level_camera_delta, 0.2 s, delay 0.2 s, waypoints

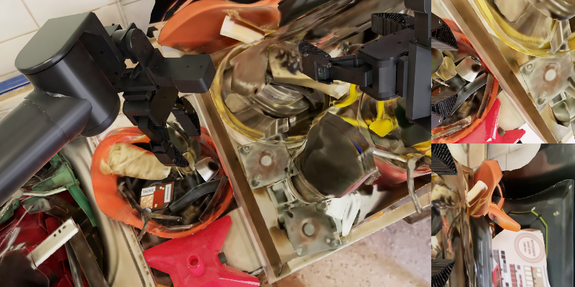R 166 493 366, -33 57 75, 92 1 40, 105. L -51 703 275, 38 88 -28, -29 -17 -94, 59. Camera 792, 0 93 37, 100 0 0

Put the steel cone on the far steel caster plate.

L502509499500500501499
